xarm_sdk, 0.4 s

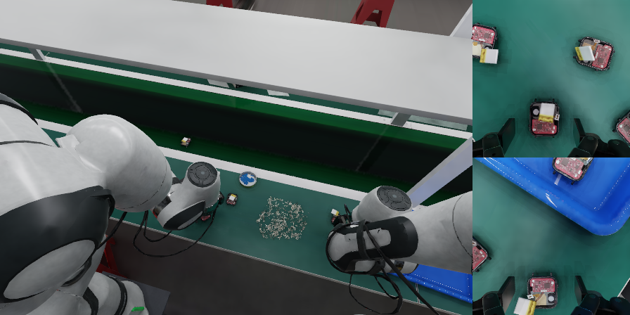R 342 -307 20, -1 -2 -100, -88 -47 1, 74. L 333 159 23, 12 13 -98, 78 -63 1, 72. Camera 13 -42 869, 56 15 -81, 26 -97 0
right.set_servo_cartesian([341.9, -307.3, 19.7, 179.2, -0.6, -62.2])
right.set_gripper_position(700)
left.set_servo_cartesian([332.6, 159.1, 22.6, 179.5, -9.9, 51.0])
left.set_gripper_position(685)

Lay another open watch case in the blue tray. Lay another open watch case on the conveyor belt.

right.set_servo_cartesian([343.1, -303.3, 15.5, 179.6, 0.0, -61.9])
right.set_gripper_position(706)
left.set_servo_cartesian([333.1, 162.5, 19.3, 180.4, -10.6, 51.0])
left.set_gripper_position(688)
